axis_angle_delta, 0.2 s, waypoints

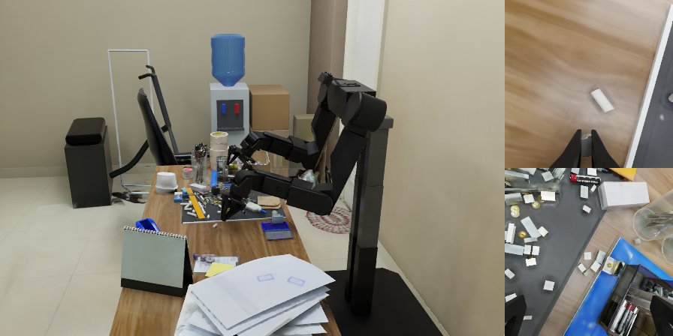R 446 -228 101, 57 0 -82, 48 -81 33, 99. L 505 148 42, 48 16 -86, 35 -94 2, 7. Camera 533 1733 824, -8 -94 -34, -100 9 0

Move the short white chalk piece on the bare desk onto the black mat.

left position: -1.1 -0.4 -2.6; rotation: 0.09 0.76 0.64 2.5; gripper: 0.2
